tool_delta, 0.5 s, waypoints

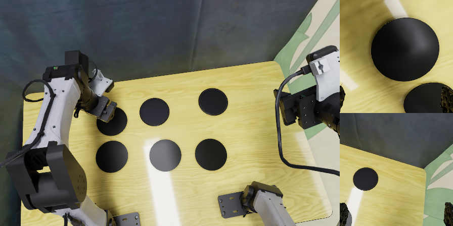R 268 429 213, -11 65 75, 92 -23 33, 92. L -238 723 263, 3 100 2, 93 -2 -38, 94. Camera 824, 0 94 34, 100 0 0

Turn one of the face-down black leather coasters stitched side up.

R535535492481513522501 L506496540501496509500
